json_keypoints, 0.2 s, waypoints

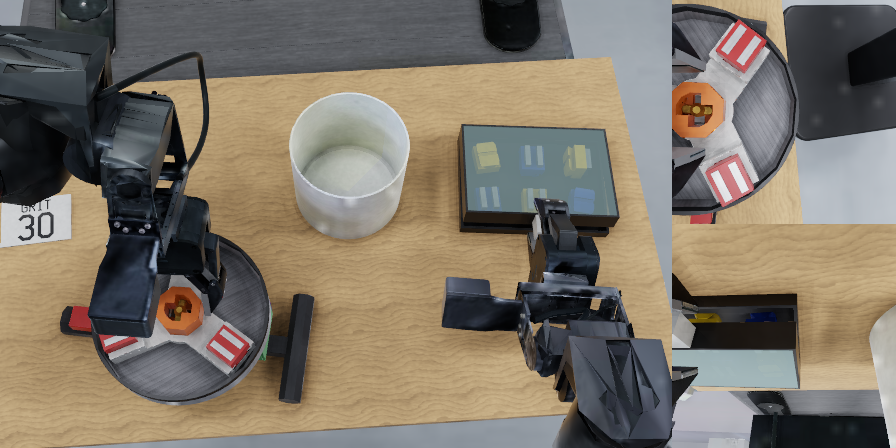R 454 -276 64, 83 -10 -55, 54 -6 84, 41. L 365 127 147, -31 4 -95, 12 99 0, 59. Camera 121 -14 895, 39 -3 -92, -7 -100 0
{"right": {"points": [353.9, -264.8, 129.9, 437.1, -274.6, 38.7, 470.2, -278.2, 89.6]}, "left": {"points": [402.1, 122.6, 261.4, 369.8, 165.9, 147.2, 360.5, 87.8, 147.3]}}

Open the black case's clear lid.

{"right": {"points": [369.1, -267.3, 169.4, 451.1, -275.6, 77.2, 484.7, -279.3, 127.1]}, "left": {"points": [400.2, 122.6, 253.9, 367.7, 165.4, 139.8, 358.4, 88.4, 139.9]}}
